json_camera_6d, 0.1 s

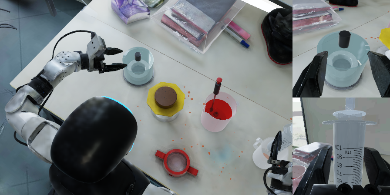R 363 100 770, 23 -96 15, 97 22 -4, 38. L -80 -125 965, 92 -13 37, 29 84 -45, 49. Camera 927, 0 -45 -89
{"right": {"position": [0.363, 0.100, 0.770], "rotation": [-0.009, -0.155, -0.988, 0.974, 0.222, -0.044], "gripper": 0.038}, "left": {"position": [-0.080, -0.125, 0.965], "rotation": [0.252, -0.523, -0.814, 0.294, 0.843, -0.450], "gripper": 0.049}}

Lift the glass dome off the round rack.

{"right": {"position": [0.368, 0.123, 0.806], "rotation": [0.010, -0.180, -0.984, 0.970, 0.239, -0.034], "gripper": 0.000}, "left": {"position": [-0.080, -0.130, 0.960], "rotation": [0.245, -0.499, -0.831, 0.294, 0.855, -0.427], "gripper": 0.050}}
